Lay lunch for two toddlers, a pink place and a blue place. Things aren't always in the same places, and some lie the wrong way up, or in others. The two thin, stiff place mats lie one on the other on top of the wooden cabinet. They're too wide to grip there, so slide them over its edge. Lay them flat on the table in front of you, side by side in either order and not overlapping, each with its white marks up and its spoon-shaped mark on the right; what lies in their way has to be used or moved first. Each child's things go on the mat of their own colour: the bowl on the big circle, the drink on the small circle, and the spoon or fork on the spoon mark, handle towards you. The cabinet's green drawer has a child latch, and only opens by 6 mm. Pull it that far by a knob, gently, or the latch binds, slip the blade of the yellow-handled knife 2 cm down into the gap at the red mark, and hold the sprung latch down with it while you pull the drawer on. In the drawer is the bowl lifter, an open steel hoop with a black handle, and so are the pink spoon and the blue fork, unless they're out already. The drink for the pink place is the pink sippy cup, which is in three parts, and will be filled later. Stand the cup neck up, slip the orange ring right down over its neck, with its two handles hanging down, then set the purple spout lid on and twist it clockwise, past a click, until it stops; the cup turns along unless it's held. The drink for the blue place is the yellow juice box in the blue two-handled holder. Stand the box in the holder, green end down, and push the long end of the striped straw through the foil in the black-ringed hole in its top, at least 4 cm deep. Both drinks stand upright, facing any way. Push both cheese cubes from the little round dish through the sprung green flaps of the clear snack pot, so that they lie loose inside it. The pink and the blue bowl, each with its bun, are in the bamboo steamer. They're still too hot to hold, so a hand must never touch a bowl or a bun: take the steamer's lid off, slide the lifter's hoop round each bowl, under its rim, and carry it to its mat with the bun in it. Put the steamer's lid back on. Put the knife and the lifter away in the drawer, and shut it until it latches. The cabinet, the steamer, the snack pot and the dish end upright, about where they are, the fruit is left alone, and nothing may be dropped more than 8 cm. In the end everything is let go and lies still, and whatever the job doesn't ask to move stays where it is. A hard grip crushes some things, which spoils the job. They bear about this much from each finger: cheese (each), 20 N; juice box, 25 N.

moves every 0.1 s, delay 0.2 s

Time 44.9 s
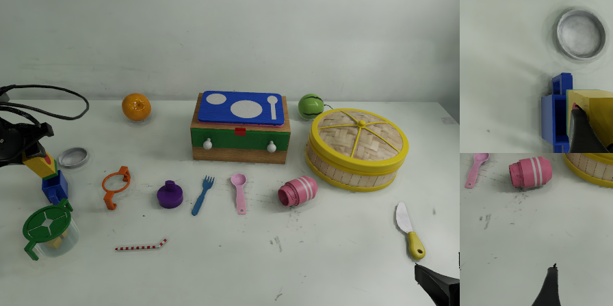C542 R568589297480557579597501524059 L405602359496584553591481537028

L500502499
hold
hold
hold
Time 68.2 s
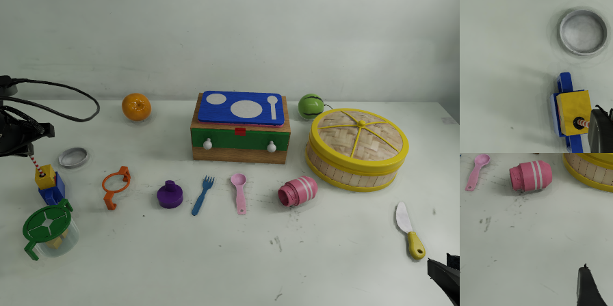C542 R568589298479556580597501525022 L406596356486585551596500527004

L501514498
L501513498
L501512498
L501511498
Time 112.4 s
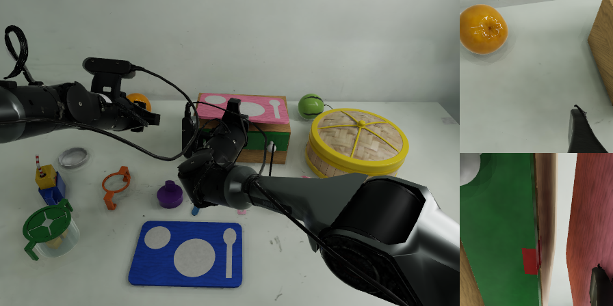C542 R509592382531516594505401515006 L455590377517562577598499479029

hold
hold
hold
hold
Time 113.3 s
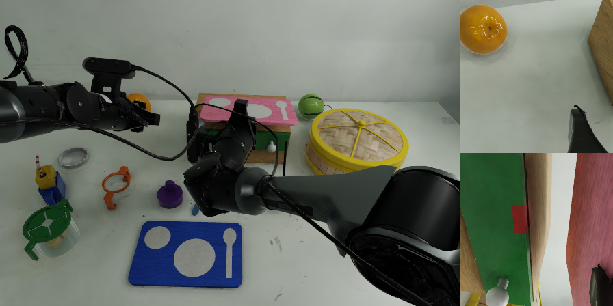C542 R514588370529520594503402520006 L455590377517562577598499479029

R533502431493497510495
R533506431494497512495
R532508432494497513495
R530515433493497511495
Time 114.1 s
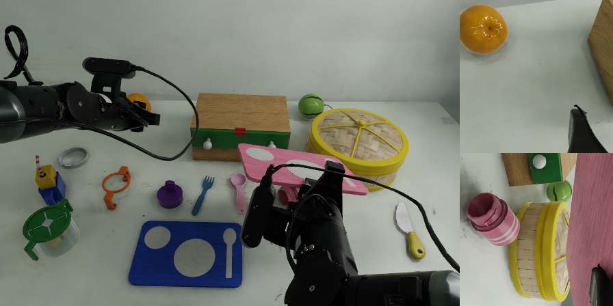C542 R535589324516536592518407533006 L455590377517562577598499479029

R512561481491502482494
R509551490494502488495
R506542494496502492495
R505534497497501496495
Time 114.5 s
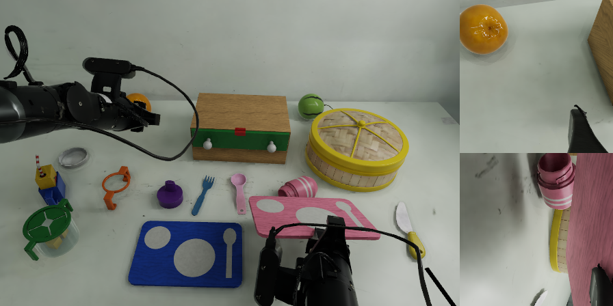C542 R539606317523541588503409541006 L455590377517562577598499479029

R503530498498500497495
R503521498
R504514498
R504509498
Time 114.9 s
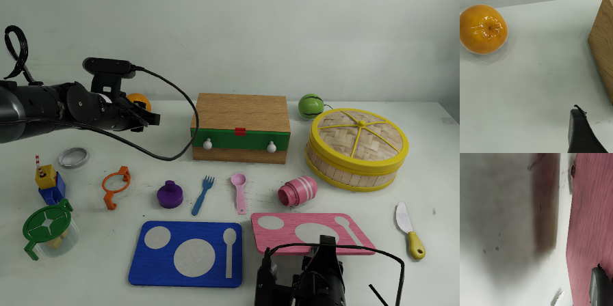C542 R539614316524541588502409542006 L455590377517562577598499479029

R505508498499501498495
R505508498498501497495
R505508498498501497495
R504506498499501497495
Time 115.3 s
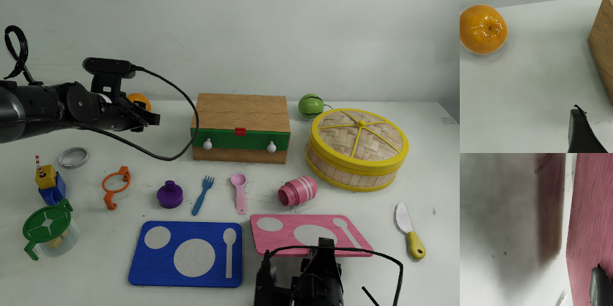C542 R539615316524541588502409542006 L455590377517562577598499479029

R503504498
R503502499
R502500499
hold
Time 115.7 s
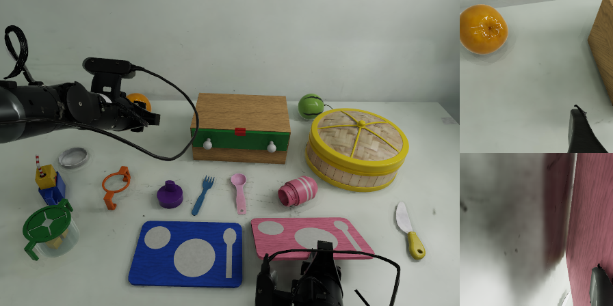C542 R539616316524541588500410543006 L455590377517562577598499479029

hold
hold
hold
R500501500495500500540 L523509491500507504540
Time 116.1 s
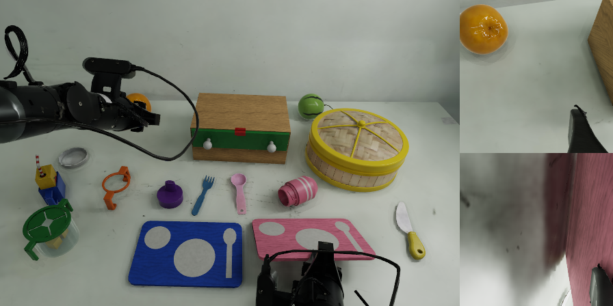C542 R540617316525541587500410543006 L455590377517562577598499479029

R500502500490500500540 L547517482500514508540
R499503499485499501540 L565525474506520509535
R497504499484500502540 L571530470511523507516
R495504499483500503540 L570531470509525507506
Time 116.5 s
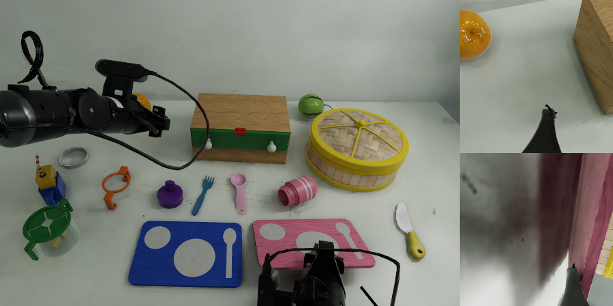C542 R541617315526546585498412548043 L464592374521561577596503471069

R494503500484500503532 L571531470504525506500
R494503500484499503515 L572532469502526506500
R493503500484499503500 L571533468502526504500
R493503499483499503500 L570534467502527502500
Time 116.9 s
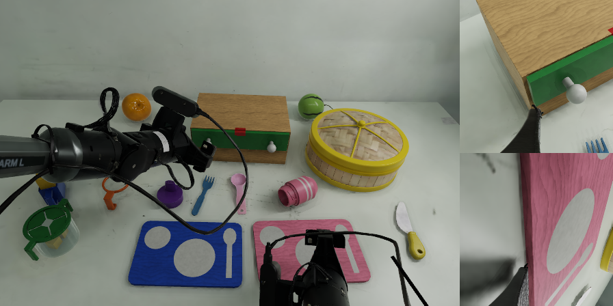C542 R542619315528562574498424565098 L490600365540555574582515445079

R492502499483499504500 L570534467502528500500
R492501496484498504500 L564531470502526499500
R491501494486498504500 L560525473502524497500
R491498486491498504500 L546519479502519497500
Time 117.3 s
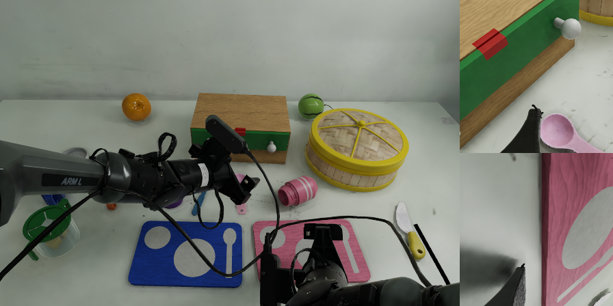C542 R542620313529574560498437578098 L513610355560553560561517423079

R491496480496498505500 L536515483501515497500
R491486479499499505461 L520510490500509499500
R494478479500499503461 L510507494499504500500
R502465483498504508476 L504505496
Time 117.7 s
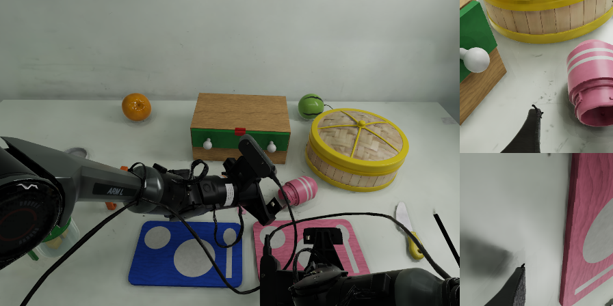C542 R541619308527579555499443582083 L525614350572549549548517414079

R507457487496507514495 L502505497
R512462492496513524500 L502505497
R515471495496517530500 L502505497
R517479496497519533500 L502505497
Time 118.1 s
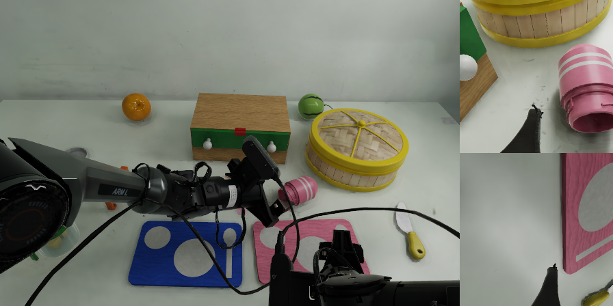C542 R544608302522584550512447584060 L526614350572549549547516413079

R517484495499519534500 L501504498
R515484496502519535500 L500502499
R515482498505520535500
R515481499509520535500
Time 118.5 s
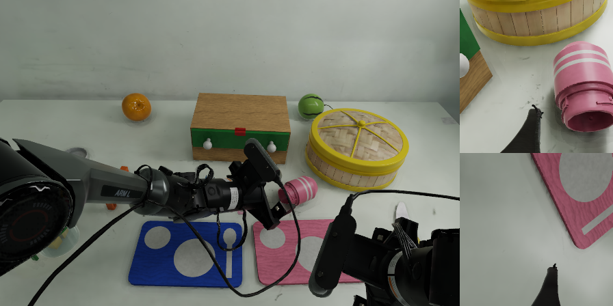C542 R552602299504590543550460577060 L527615349573549548547516413079

R515480500512521534500
R516479501515521532500
R517477502517521531500
R517477503520521528500
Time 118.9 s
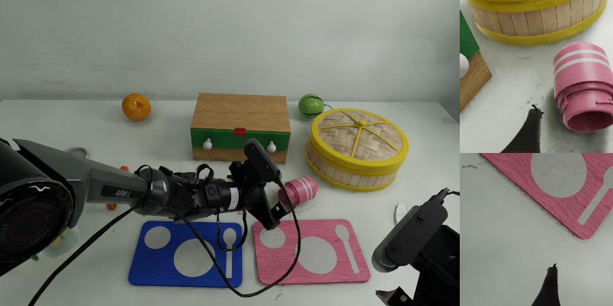C542 R560598297486584552580479557060 L527615349573549548547516413079

R516476504522520526500
R514478505521517521500
R512480505518514517500
R506483506513508511500
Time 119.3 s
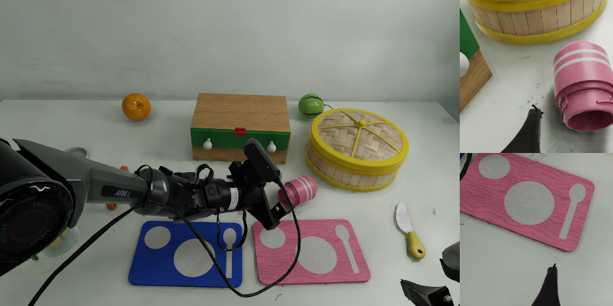C542 R566593296479568571594495533060 L527615349572550548547516413079

R502486506510504506500
R500488506508501502500
R500488506507500501500
R500488506506500501500
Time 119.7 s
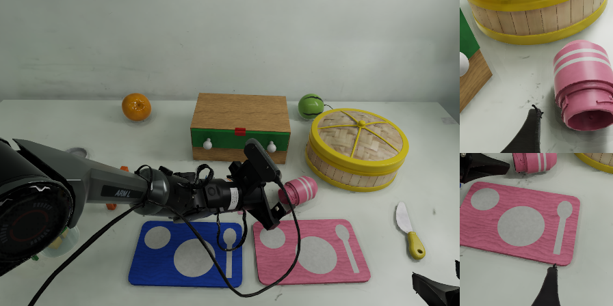C542 R567592296479561576597502526060 L527615349572550548547516413079

R500488506506500501500
R500490505505500501500
R500492504504500501500
R500495502
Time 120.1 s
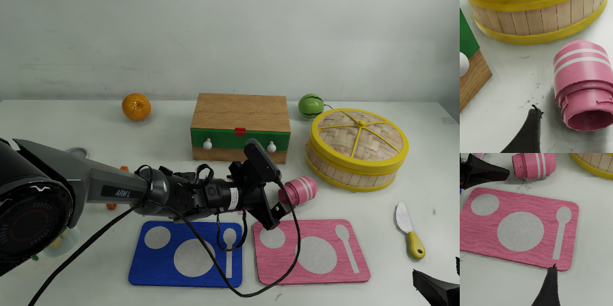C542 R567591297478558578597501526060 L527615349572550548547516413079

R500497501
hold
hold
hold
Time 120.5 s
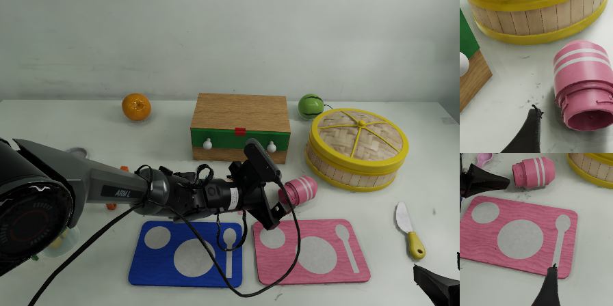C542 R567590297478557579597501526060 L527615349572550548547516413079

hold
L514508508
L529517515
L534520518
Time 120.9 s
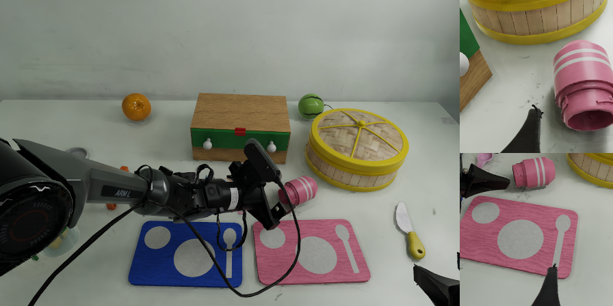C542 R567590297478557579597501526060 L527616350572550548546516413079

L531520517499500500500
L524516515
L519512513
L512508508
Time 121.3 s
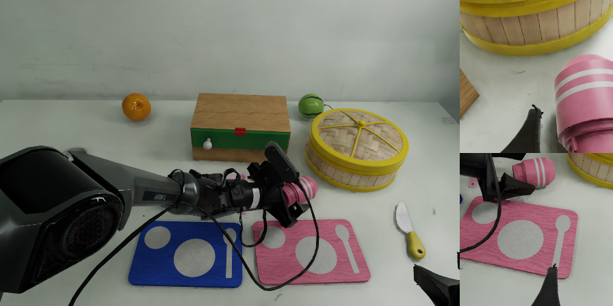C542 R567589297478557579597501526060 L538623356572550548546517413079

L506504503
L502501501
hold
hold
